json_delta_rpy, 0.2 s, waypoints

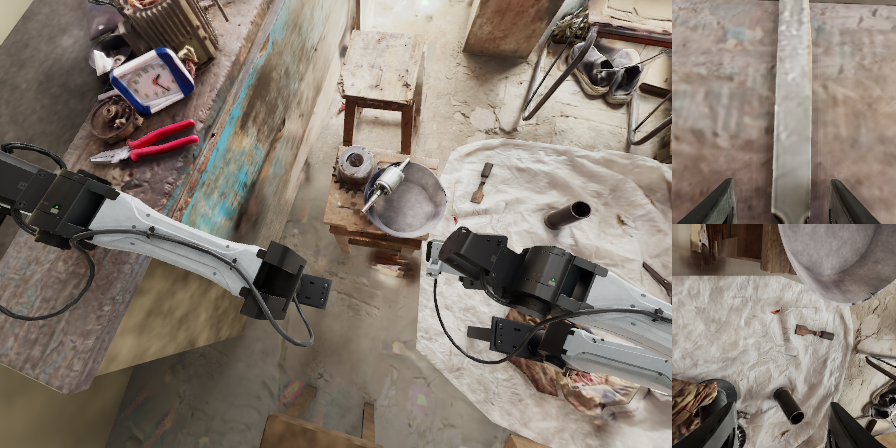R 146 -87 183, 45 8 -89, 88 12 45, 47. L 21 612 367, -1 75 -66, 100 1 -1, 45. Camera -24 87 797, 27 17 -95, 22 -97 -11

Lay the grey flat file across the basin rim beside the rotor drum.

{"right": {"position": {"x": 0.0, "y": 0.0, "z": 0.2}, "grip": 0.49}, "left": {"position": {"x": 3.0, "y": 0.4, "z": 1.9}, "rotation": {"roll": 0.3, "pitch": -0.6, "yaw": -0.6}}}
